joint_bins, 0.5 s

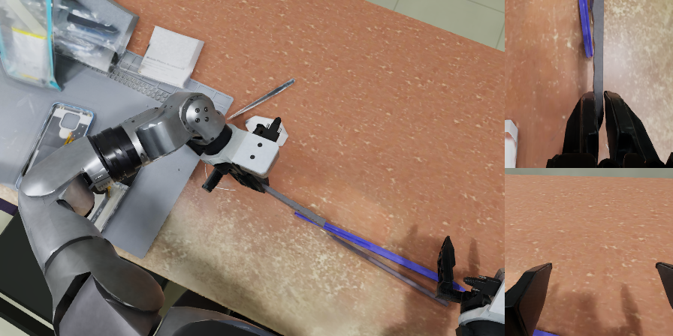R joints 1 -9 -23 -23 5 36 37, 297 -205 89, 90 27 -35, 27 -96 -4, 81. L joints -34 63 -34 -4 -22 15 -68, 239 107 67, -5 -66 -75, -100 5 2, 7. Camera 65 27 731, 27 15 -95, 49 -87 0

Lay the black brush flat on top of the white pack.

128 128 128 128 128 128 128 255 161 148 162 129 100 152 166 0
